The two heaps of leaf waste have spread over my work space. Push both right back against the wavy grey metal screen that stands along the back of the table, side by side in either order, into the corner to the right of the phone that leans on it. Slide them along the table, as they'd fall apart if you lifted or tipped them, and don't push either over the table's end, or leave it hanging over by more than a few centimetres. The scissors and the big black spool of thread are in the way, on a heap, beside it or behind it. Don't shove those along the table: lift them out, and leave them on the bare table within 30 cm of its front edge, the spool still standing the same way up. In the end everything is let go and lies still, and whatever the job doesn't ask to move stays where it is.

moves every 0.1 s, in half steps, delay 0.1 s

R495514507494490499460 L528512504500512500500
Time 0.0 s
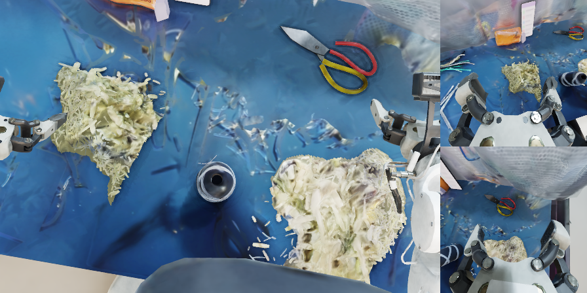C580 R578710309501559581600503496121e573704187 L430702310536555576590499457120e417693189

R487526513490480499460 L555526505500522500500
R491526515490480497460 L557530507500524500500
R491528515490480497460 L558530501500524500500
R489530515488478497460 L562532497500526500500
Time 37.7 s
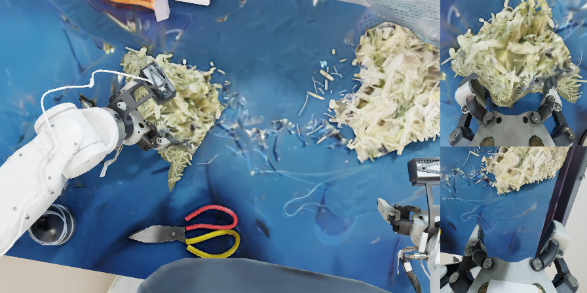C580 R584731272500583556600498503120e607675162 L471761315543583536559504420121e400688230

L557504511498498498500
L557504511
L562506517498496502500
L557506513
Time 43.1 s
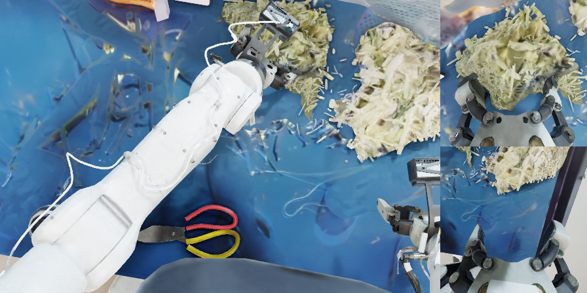C580 R584731272500583556600498503120e607675162 L529760347539572557579506439121e454688253

L484460481
L471418464
L468394457
L470392456
L466394455
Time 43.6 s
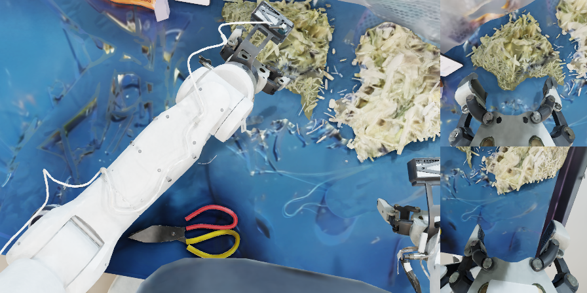C580 R584731272500583556600498503120e607675162 L524748341538573556579506439121e446692248

L466392455
L480436474
L493476495
L496500498
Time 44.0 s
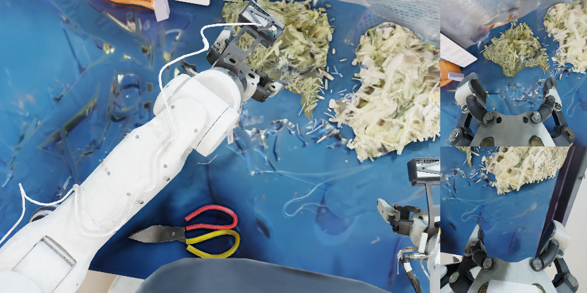C580 R584731272500583556600498503120e607675162 L518730333539572557579506439121e437695243

hold
hold
hold
hold
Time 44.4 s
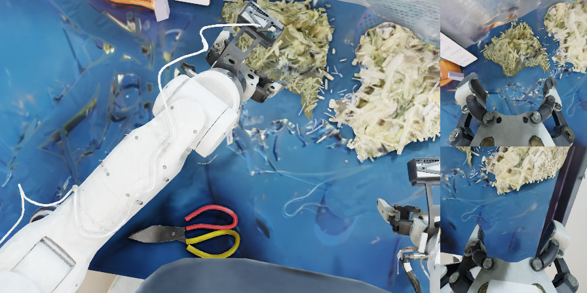C580 R584731272500583556600498503120e607675162 L518730333539572557579506439121e437695243

hold
hold
hold
hold
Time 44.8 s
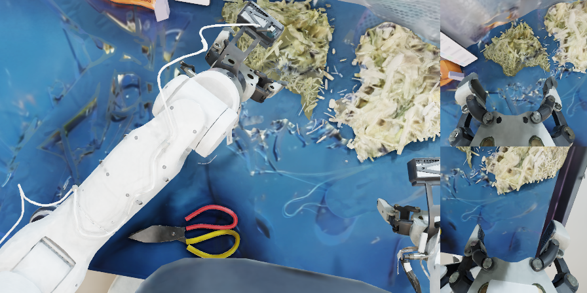C580 R584731272500583556600498503120e607675162 L518730333538572557579506439121e437695243

hold
hold
hold
hold
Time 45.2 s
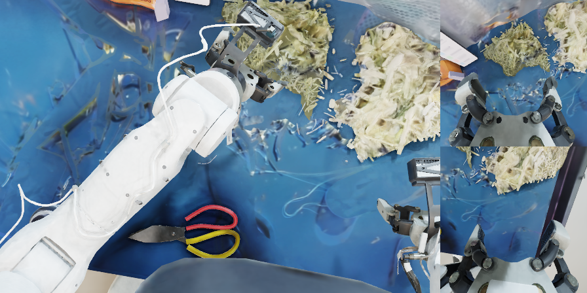C580 R584731272500583556600498503120e607675162 L518730333538572557579506439121e437695243

hold
hold
hold
hold
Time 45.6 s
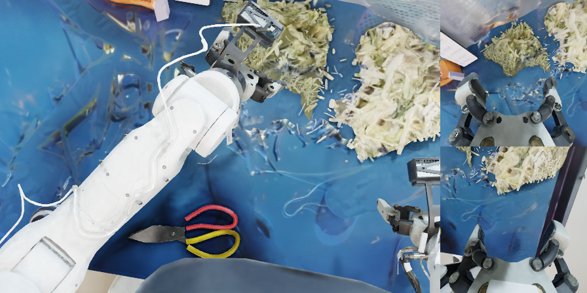C580 R584731272500583556600498503120e607675162 L518730333538572557579506439121e437695243

done
